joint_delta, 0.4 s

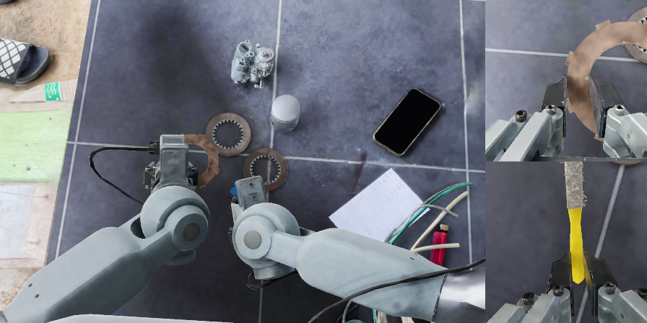R joints -35 66 -52 89 97 -28 61, 314 -11 54, 19 6 -98, 28 -96 -1, 11. L joints 57 -64 19 -97 -65 27 -66, 428 151 124, 55 18 -82, 11 -98 -15, 18. Camera 105 -7 1187, 30 2 -96, 6 -100 0

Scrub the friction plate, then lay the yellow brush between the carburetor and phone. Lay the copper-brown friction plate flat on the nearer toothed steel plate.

R603487407471441433350489 L480521548487506483512482
